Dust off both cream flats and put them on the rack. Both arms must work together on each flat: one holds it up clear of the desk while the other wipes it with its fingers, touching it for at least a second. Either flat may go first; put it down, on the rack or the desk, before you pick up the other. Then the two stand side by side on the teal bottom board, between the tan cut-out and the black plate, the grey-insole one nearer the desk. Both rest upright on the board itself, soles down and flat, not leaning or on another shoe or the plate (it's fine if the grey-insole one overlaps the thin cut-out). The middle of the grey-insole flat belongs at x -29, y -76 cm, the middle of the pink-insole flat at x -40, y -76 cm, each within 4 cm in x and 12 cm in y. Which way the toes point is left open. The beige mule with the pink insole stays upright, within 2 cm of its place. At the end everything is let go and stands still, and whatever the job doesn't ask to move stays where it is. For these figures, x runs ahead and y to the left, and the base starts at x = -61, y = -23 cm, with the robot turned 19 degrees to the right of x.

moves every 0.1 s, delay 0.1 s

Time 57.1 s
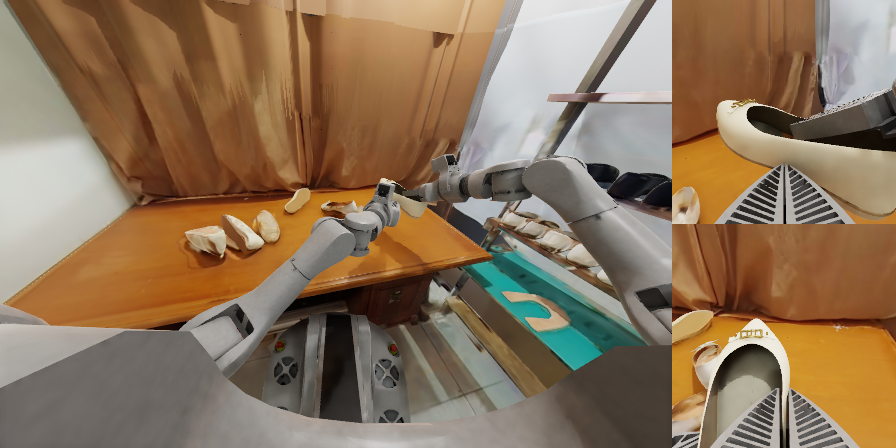C533 R575574424468546583593501536004e618566286 L559578412550521584586498450000e448583300 E500533

R497503498 L487495516
R496504497 L485494516
R497503498 L489495515
R498503498 L490496517
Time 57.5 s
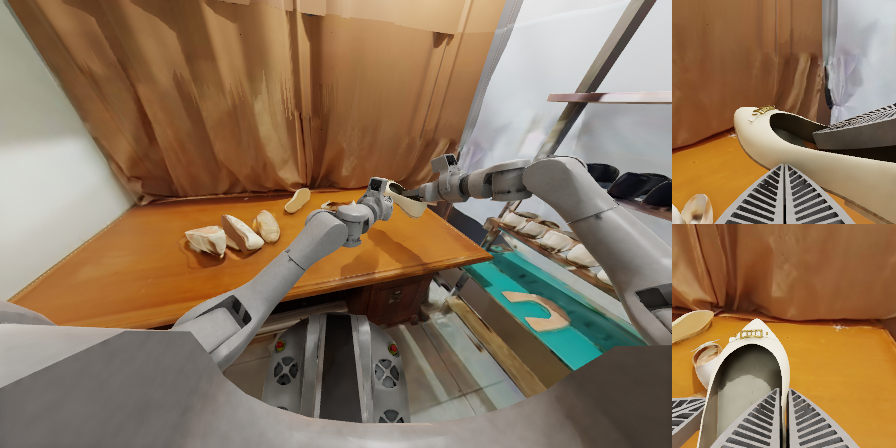C533 R575574424468546583593501536004e618566286 L554576418549521584587498450000e446581302 E500533

R498502498 L489495517
R497502498 L488494519
R497502498 L493494520
R498502499 L495495519
